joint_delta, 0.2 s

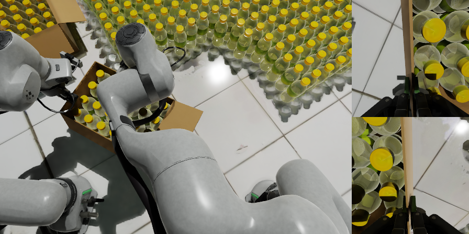R joints -58 -41 100 -116 41 113 -38, 362 40 179, -1 -9 -100, 89 -46 3, 8. L joints -3 -29 -1 -162 -1 132 26, 334 362 178, -3 -1 -100, -45 -89 2, 9. Camera 57 -47 925, 28 3 -96, 2 -100 -3

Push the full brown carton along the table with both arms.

R477497522546513489515492 L525502527516520494537491
